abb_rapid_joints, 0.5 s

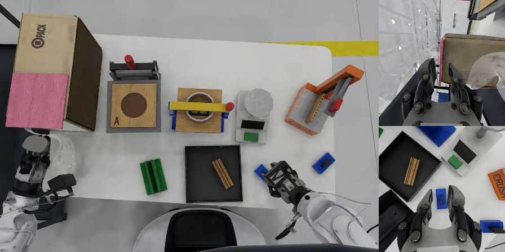R joints -94 -43 73 -114 -63 -8 22, 299 -204 100, 56 46 -69, 63 -78 0, 32. L joints 92 -31 -78 -82 117 47 20, 402 426 234, 95 -31 8, 5 -9 -99, 28. Camera 300 40 983, 17 0 -99, -3 -100 0
T_ROB_R: MoveAbsJ [-94.2,-42.8,72.5,-113.7,-63.1,-7.6,21.9], vmax, fine, tool0;
T_ROB_R: g_MoveTo 32.3;
T_ROB_L: MoveAbsJ [92.4,-31.4,-77.6,-82.2,116.9,46.7,20.0], vmax, fine, tool0;
T_ROB_L: g_MoveTo 27.5;

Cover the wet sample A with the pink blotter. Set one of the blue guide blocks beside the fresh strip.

T_ROB_R: MoveAbsJ [-96.5,-39.6,73.7,-111.7,-63.1,-10.9,17.9], vmax, fine, tool0;
T_ROB_R: g_MoveTo 31.8;
T_ROB_L: MoveAbsJ [96.7,-31.8,-85.8,-83.2,119.9,41.6,19.7], vmax, fine, tool0;
T_ROB_L: g_MoveTo 28.0;
